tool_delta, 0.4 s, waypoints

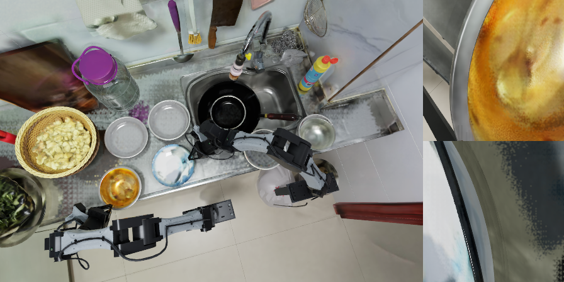R -85 1056 181, -75 56 -36, 53 83 19, 6. L -396 989 -36, 15 85 50, 29 -52 80, 25. Camera 1085, 0 97 23, 100 0 0

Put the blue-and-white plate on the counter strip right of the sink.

R493481432504500497494 L494535500512505528501
